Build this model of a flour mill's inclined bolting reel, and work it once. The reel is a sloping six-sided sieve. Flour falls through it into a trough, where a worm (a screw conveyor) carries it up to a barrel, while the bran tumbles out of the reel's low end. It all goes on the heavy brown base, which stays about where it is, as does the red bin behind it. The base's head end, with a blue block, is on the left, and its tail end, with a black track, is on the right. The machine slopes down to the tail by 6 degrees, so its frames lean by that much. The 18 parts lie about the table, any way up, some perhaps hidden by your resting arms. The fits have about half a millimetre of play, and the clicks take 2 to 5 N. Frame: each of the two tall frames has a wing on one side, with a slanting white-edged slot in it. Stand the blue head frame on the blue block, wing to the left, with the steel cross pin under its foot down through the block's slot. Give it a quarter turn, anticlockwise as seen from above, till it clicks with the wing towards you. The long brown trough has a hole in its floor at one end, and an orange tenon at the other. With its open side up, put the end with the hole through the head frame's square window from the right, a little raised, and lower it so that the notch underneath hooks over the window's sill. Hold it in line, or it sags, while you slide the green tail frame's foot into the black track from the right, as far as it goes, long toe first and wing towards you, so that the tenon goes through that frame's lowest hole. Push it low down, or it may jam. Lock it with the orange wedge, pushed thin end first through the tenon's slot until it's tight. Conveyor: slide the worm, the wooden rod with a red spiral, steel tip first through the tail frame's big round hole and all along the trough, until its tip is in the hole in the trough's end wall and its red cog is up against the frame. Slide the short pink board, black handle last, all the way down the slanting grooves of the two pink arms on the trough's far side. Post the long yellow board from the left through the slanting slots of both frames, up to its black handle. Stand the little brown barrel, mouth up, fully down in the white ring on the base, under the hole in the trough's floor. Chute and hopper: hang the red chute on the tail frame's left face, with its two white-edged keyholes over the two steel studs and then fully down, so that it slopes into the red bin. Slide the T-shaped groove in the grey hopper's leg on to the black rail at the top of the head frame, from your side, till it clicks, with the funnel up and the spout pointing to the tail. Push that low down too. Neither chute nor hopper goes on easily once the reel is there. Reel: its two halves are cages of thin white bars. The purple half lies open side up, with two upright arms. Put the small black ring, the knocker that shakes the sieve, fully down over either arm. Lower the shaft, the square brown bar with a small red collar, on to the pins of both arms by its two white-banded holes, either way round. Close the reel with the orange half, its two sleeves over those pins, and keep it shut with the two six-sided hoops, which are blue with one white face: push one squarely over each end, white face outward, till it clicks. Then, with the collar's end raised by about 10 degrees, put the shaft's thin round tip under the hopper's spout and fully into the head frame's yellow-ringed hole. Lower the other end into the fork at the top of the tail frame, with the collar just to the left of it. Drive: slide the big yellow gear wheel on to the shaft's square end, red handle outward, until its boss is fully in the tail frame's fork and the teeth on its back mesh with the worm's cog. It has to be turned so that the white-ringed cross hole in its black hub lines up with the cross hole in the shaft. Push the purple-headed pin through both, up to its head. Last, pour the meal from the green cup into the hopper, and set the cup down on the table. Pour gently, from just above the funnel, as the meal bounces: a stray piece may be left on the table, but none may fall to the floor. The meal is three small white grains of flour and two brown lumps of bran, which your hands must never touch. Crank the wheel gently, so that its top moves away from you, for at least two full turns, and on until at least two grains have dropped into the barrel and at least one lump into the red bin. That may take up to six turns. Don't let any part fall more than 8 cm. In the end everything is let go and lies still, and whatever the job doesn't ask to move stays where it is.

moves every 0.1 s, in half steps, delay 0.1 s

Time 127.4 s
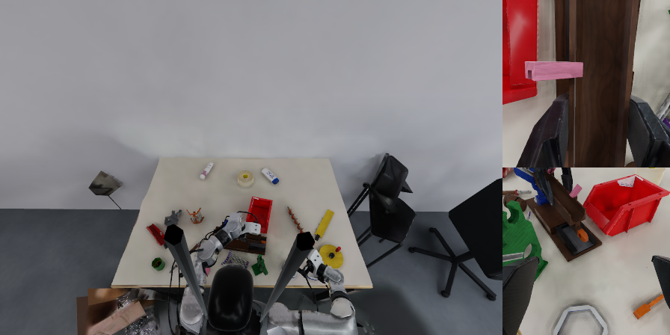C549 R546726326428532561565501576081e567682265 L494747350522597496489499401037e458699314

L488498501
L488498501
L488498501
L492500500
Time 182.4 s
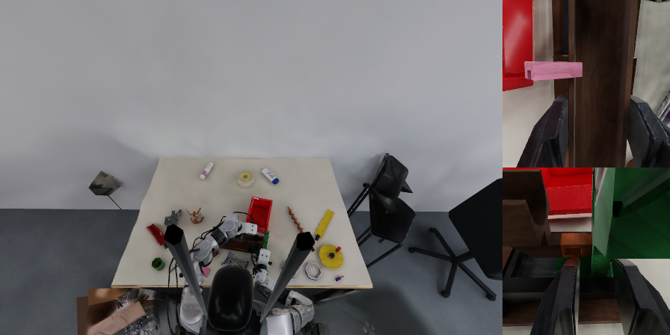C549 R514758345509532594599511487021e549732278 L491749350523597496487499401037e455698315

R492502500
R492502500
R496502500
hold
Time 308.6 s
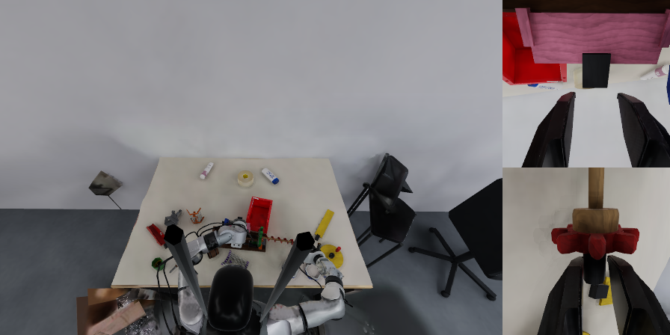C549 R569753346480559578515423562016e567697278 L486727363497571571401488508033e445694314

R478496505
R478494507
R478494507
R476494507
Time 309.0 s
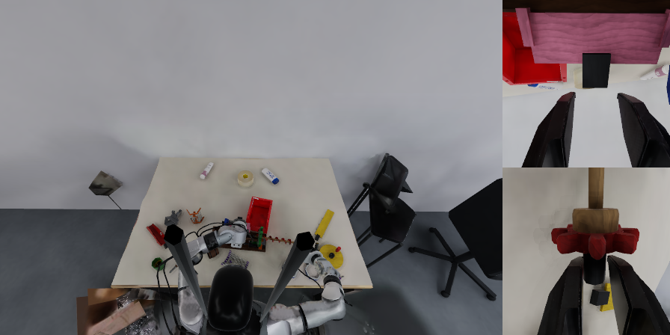C549 R566753347480559578515423562016e567696278 L486727363497571571401488508033e445694314

R476494507
R478494505
R478494505
R476494505
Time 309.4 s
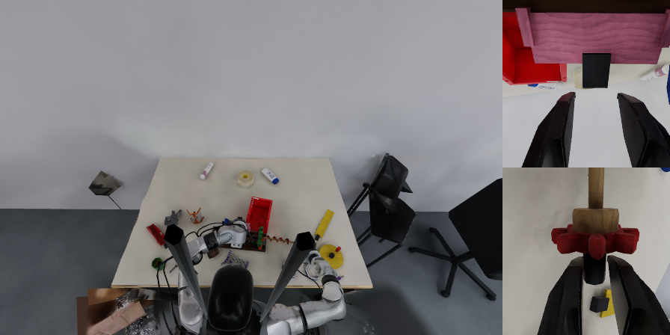C549 R564753347480559578515423562016e567695278 L486727363497571571401488508033e445694314

R476494507
R476494507
R476494507
R476492507
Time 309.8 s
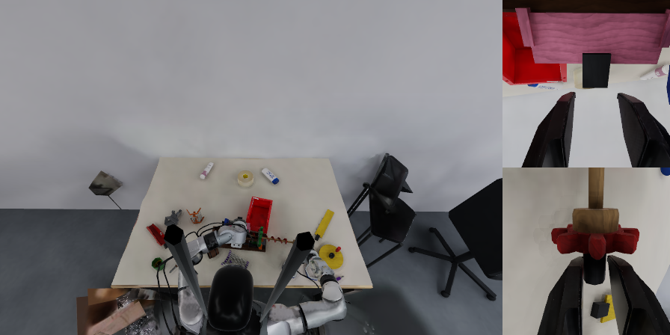C549 R561753347480560578515424563016e567694278 L486727363497571571401488508033e445694314

R476492507
R474492507
R476492507
R476492507
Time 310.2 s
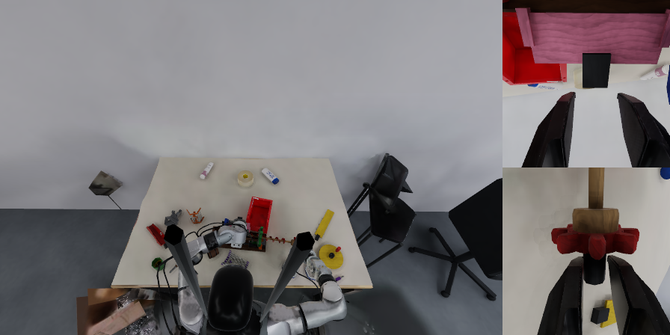C549 R559753347481560578515423562016e567694278 L486727363497571571401488508033e445694314

R474492507
R474492509
R470492508
R464490508504494502490
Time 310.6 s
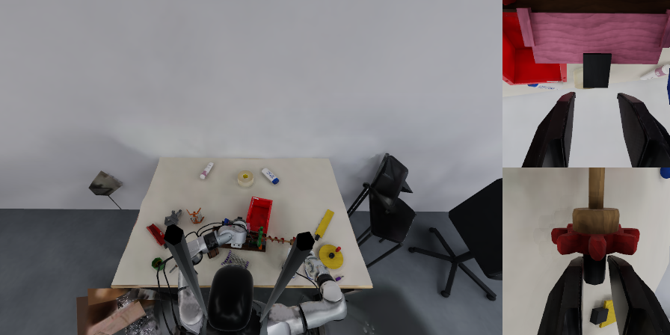C549 R558753348483560578515423562016e567693278 L486727363497571571401488508033e445694314

R462490508504494504490
R456490510502492506490
R462492510502494504490
R466492510502494502490
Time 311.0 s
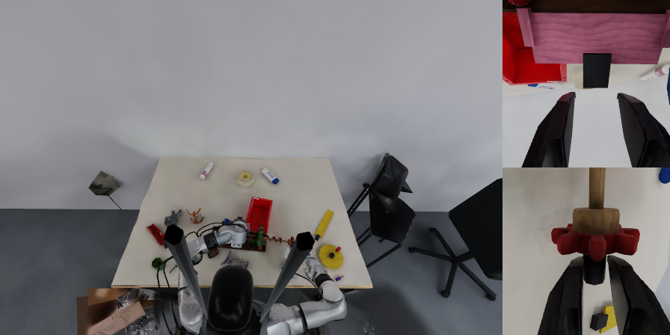C549 R555752348482560578515423562016e567693278 L486727363497571571401488508033e445694314

R468490510504494502490
R467490512504494502490
R466490510504494502490
R466490510504494502490
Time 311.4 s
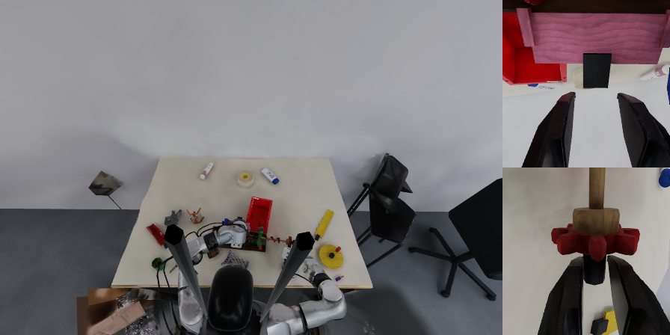C549 R552752348482560578515423562016e566693278 L486727363497571571401488508033e445694314

R466488510504496502490
R466490510502496502490
R462490510502494504490
R462490510504494504490
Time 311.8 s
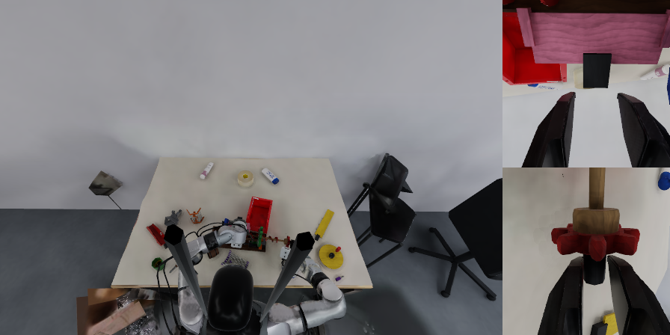C549 R550752348483560578515423562016e566693279 L486727363497571571401488508033e445694314

R462488510504492504490
R456488510504492504490
R452488510504490506490
R448488509502490506490
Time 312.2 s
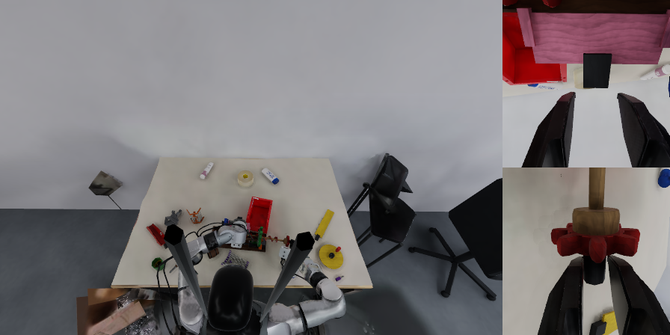C549 R548752349483560578515423562016e566693279 L486727363497571571401488508033e445694314

R460488508502492504490
R464488508504494502490
R464488510504494502490
R462488510504494502490
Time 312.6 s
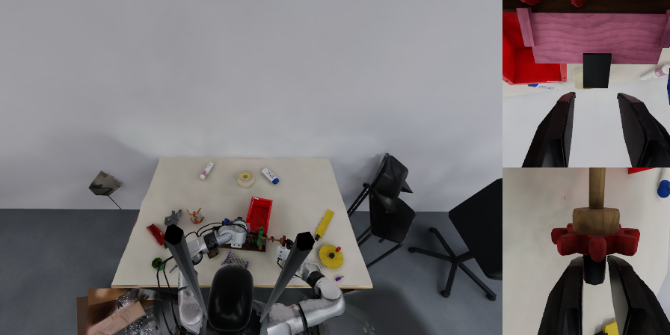C549 R545751349483560578515423562016e566694280 L486727363497571571401488508033e445694314

R462488510504494502490
R464488510504494502490
R470488508504494504490
R472488507504492504490
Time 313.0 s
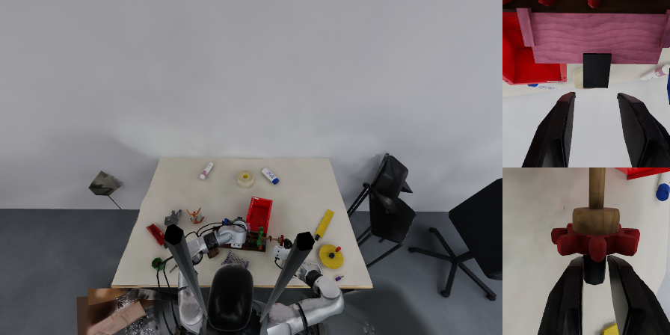C549 R543751349483560578515423562016e565694281 L486727363497571571401488508033e445694314

R476488507504492504490
R476488507504492504490
R476490507504494504490
R478490507504494504490
R482490505502494502490
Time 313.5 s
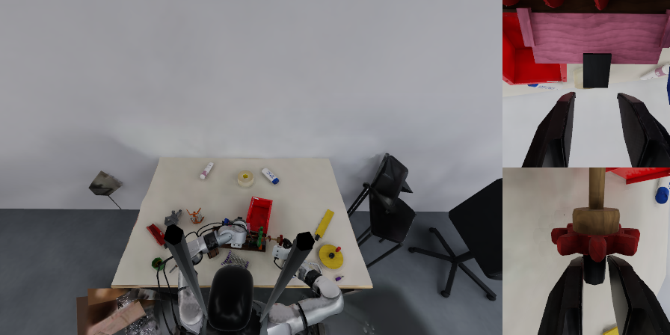C549 R541751350481559578516423562016e565694282 L486727363497571571401488508033e445694314

R490492505
R494496502
hold
hold
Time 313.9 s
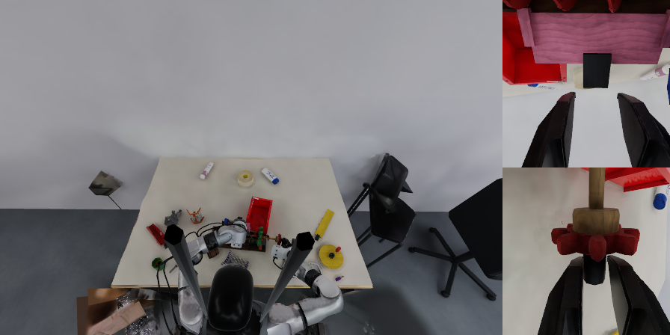C549 R540750350480559578515423562016e565694282 L486727363497571571401488508033e445694314

hold
R492498500
R488496503
R484496503
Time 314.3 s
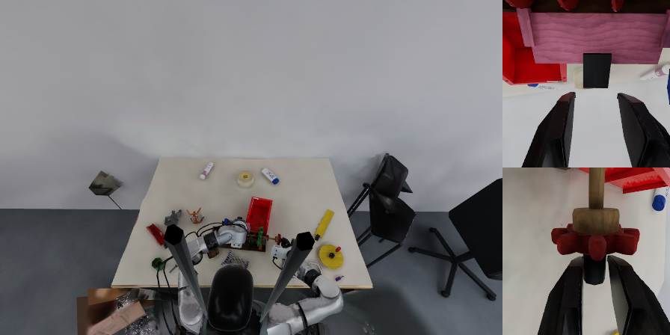C549 R539750350479559578514423562016e565694282 L486727363497571571401488508033e445694314

R486498503
R484498501
R486498501
R488498503
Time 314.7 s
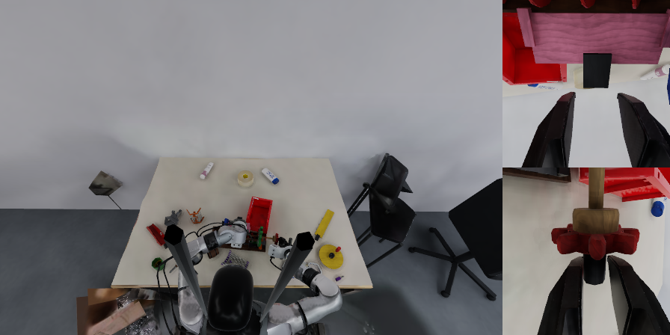C549 R536749350479559578514422562016e565695283 L486727363497571571401488508033e445694314

R486498503
R488498503
R490498501
R490498503
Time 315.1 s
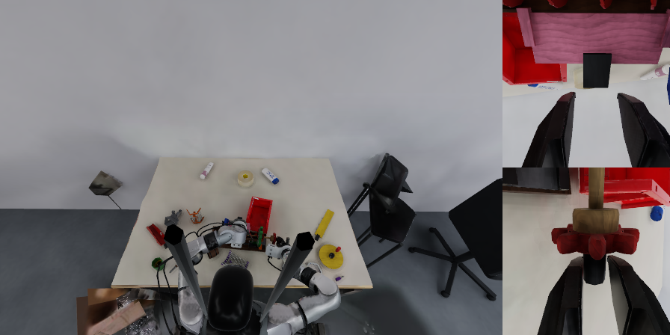C549 R533749351479559578514422562016e564695285 L486727363497571571401488508033e445694314

R490498503
R488498503
R488498503
R490498501
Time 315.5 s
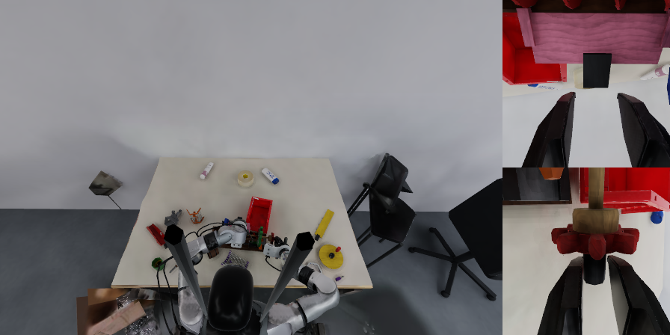C549 R530749351479559578514423562016e563696286 L486727363497571571401488508033e445694314

R490498503
R488496503
R488496503
R490498503
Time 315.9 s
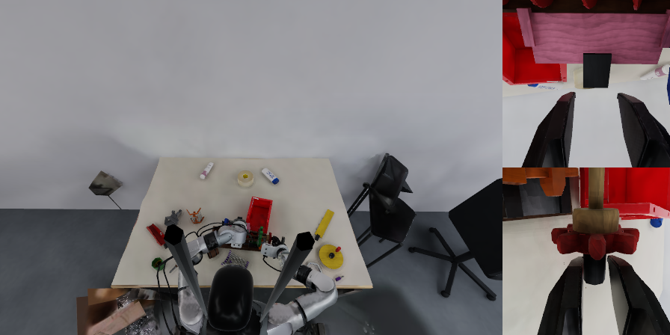C549 R528748351479559578514423562016e562696288 L486727363497571571401488508033e445694314

R488498503
R486498503
R486496503
R488496503
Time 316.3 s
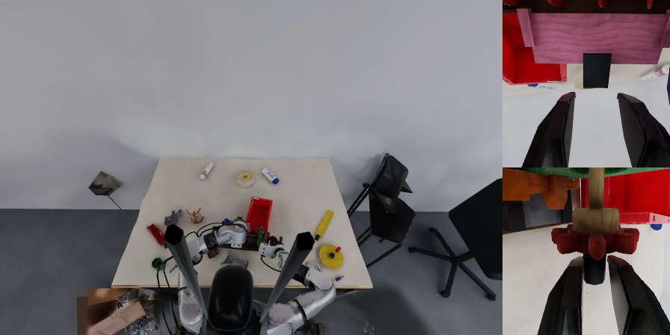C549 R525748351479559578514423562016e562697289 L486727363497571571401488508033e445694314

R490496503
R492496502
R494496502
R496496502
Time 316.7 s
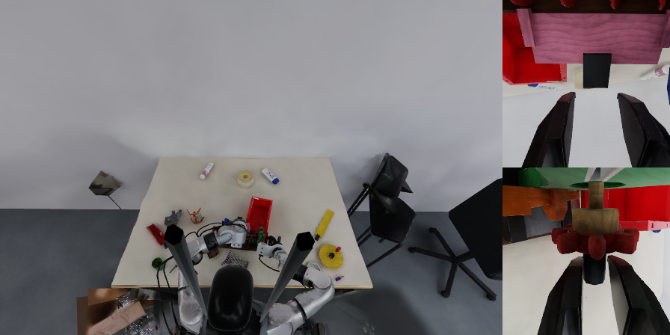C549 R523748352479559578514423562016e561697290 L486727363497571571401488508033e445694314

hold
hold
hold
R498498500502502500508
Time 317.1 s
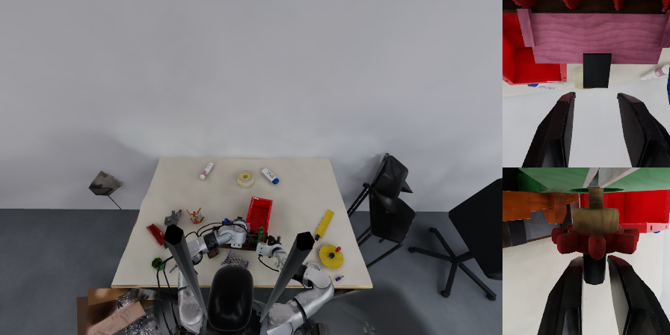C549 R523748352480559578514423562016e561698291 L486727363497571571401488508033e445694314

R494498500
R490498501
R490498501
R490498501
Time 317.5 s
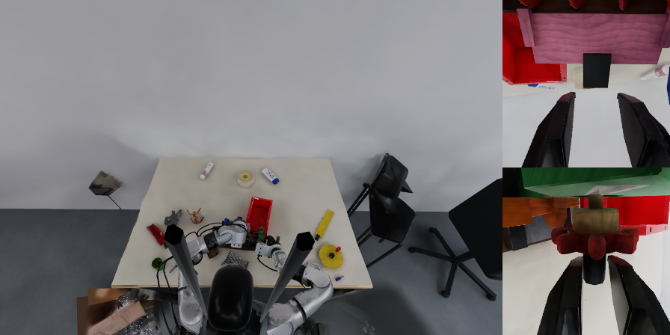C549 R522748351480559579515423561016e560698291 L486727363497571571401488508033e445694314

R494498500
R494498500
R494498500
R494498502
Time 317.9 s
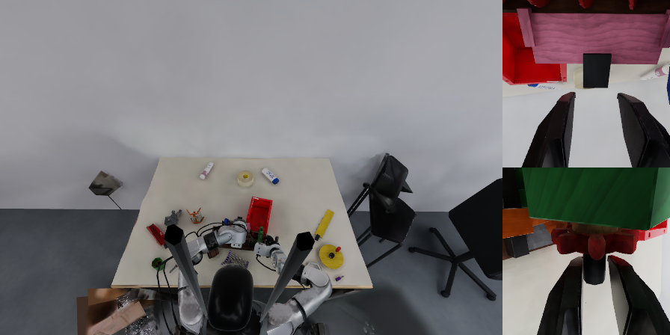C549 R521748352480558579515422561016e559698292 L486727363497571571401488508033e445694314

R494498502
R494498502
R494500500
R492498500
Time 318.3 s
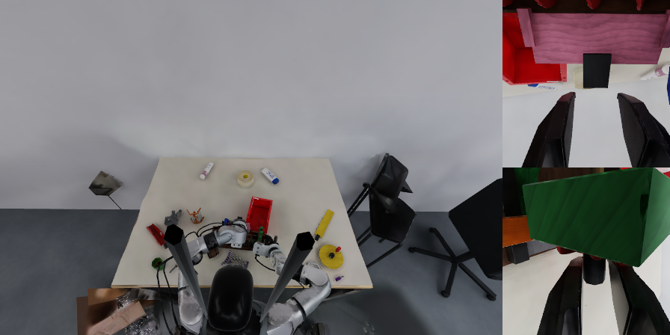C549 R519747352480558579515422561016e559699293 L486727363497571571401488508033e445694314

R492498500
R490498501
R490498501500498500500
R488498501
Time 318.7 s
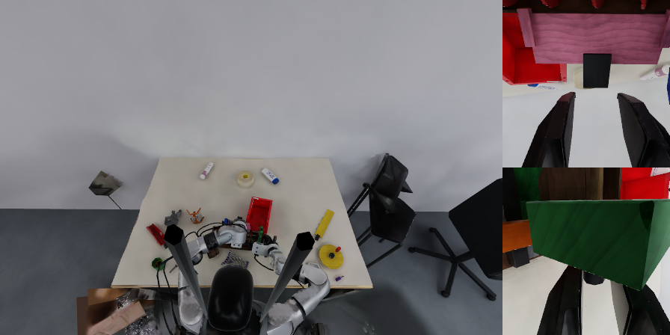C549 R519747352481558579515422561016e558699294 L486727363497571571401488508033e445694314

R488498501
R492500500
R496500500
R496500500
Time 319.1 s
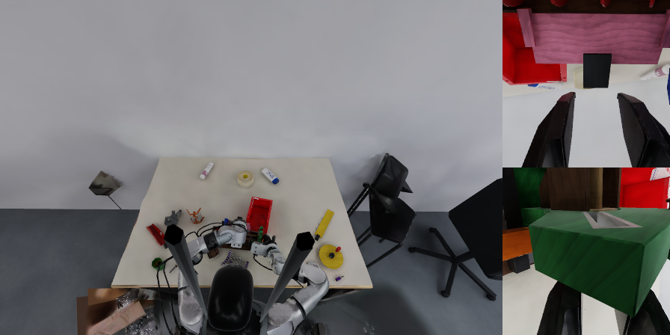C549 R518747352481559579514422561016e558699294 L486727363497571571401488508033e445694314

R494500500
R496500500
R496500500
R496500500
R496500500
R496500500
R500500500
hold
R502500498
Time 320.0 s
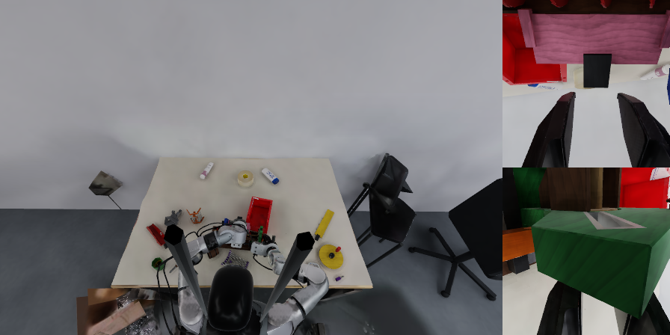C549 R518747352481559579514422561016e558699294 L486727363497571571401488508033e445694314

hold
hold
hold
hold
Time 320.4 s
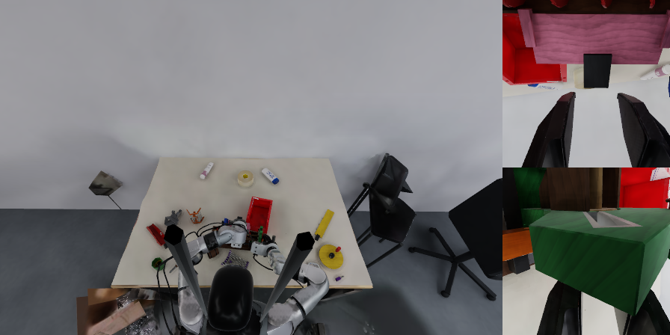C549 R518747352480559578515423562016e558699294 L486727363497571571401488508033e445694314

R504500500500502498500
R506500500
R506500500500502498514
R504500500500502498509
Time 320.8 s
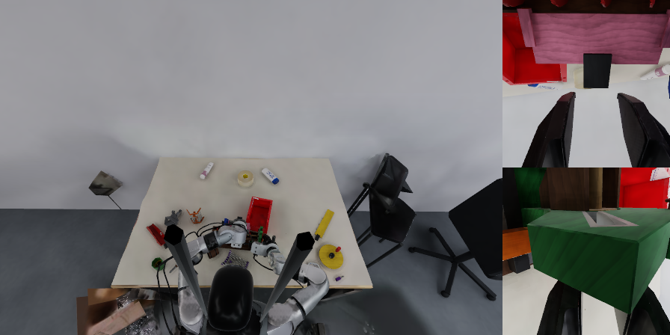C549 R517747352480558579514422561020e558699294 L486727363497571571401488508033e445694314

R506502502
R508502502
R508502502
R508502502
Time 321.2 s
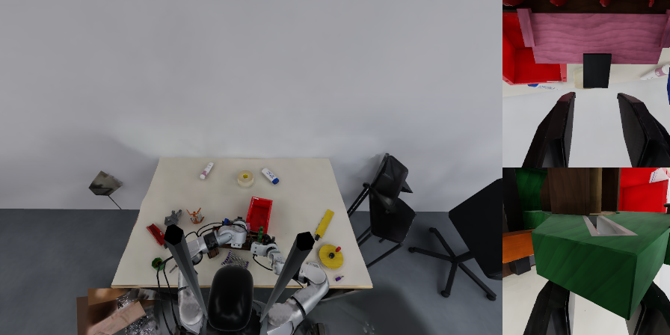C549 R517747352480558579514422561026e558699294 L486727363497571571401488508033e445694314

R506502500
R504502500
hold
hold
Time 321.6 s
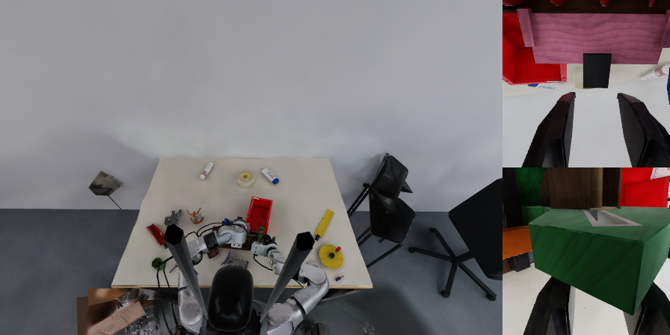C549 R518747352481559579514422561026e558699294 L486727363497571571401488508033e445694314

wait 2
R503486484
R506474468500498502500
R510474459498506506500
R510484461499516510500
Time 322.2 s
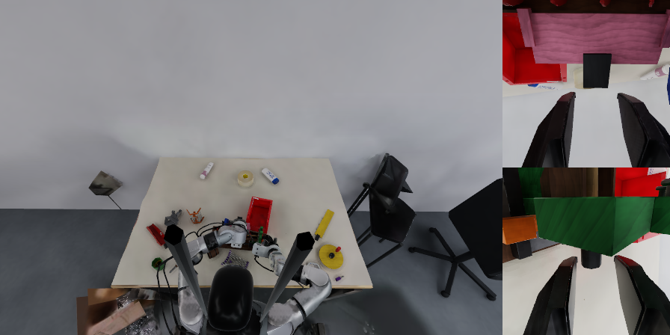C549 R520744348482558579516422561026e560698292 L486727363497571571401488508033e445694314

R518502465495528514517
R532512468491536514517
R539514476489538517510
R539514482489538519500
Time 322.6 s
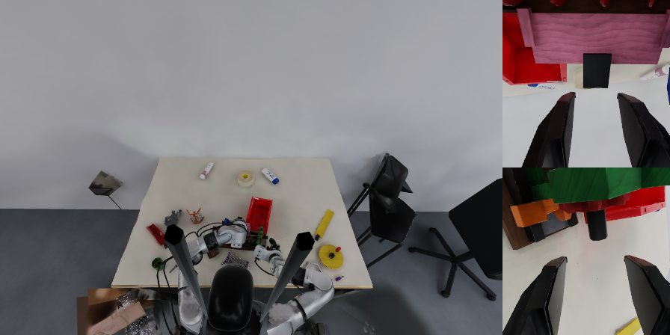C549 R524745343492560580534427559041e561698289 L486727363497571571401488508033e445694314

R540512492491538522500
R540510502493538524500
R543504514497538526500
R543500520499536528500
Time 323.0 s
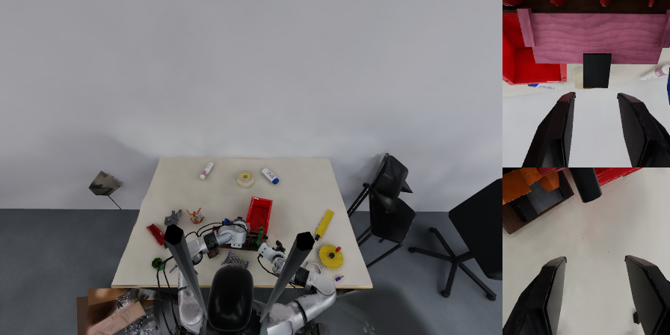C549 R531746343502563578555435552041e563699287 L486727363497571571401488508033e445694314

R551496527501538528500
R556494533503538526500
R564492537505540526500e505510488
R568490537507540524500e505510488
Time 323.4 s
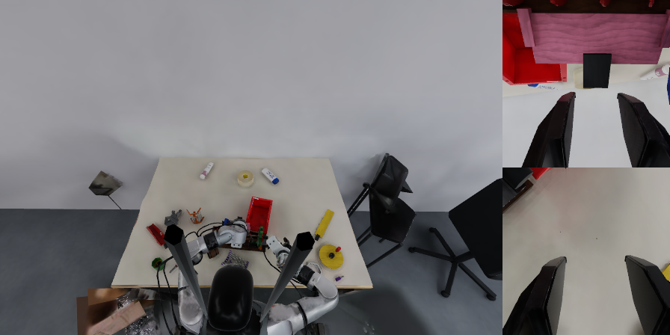C549 R540746348510563577574444536041e564699285 L486727363497571571401488508033e445694314

R574484538511540521500
R574480540511538521500
R553488525507526514500
R557488521507528514500
